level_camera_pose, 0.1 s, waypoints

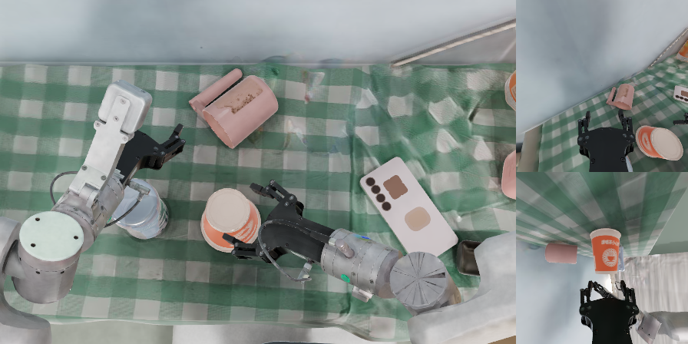R -13 788 149, -76 50 41, -48 0 -88, 69. L -144 759 270, 27 57 78, 90 14 -41, 70. Camera 928, 0 97 26, 100 0 0
R497697287424550541452500412069 L464690317527557578590514459070

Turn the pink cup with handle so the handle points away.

R497697287424550541452500412070 L467690319526556578590514459070
